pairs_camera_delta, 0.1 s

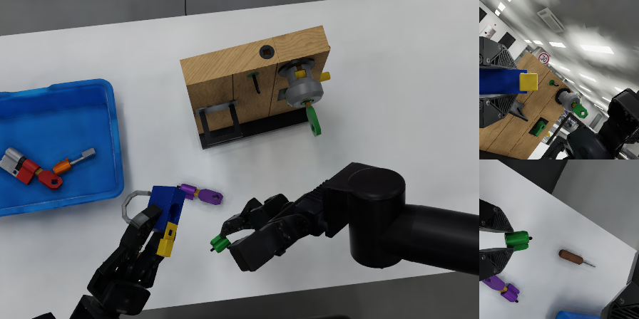R -13 142 1076, -54 27 80, -50 -87 -4, 20. L -124 91 948, 49 -87 2, 59 35 73, 28. Camera 1178, 0 -22 -98

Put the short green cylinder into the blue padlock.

R: position x=+15 y=-6 z=-18 rotation rx=+6.6 ry=-5.0 rz=-3.4 grip=-20 | L: position x=+7 y=+6 z=+0 rotation rx=-7.7 ry=+4.0 rz=+3.2 grip=-28
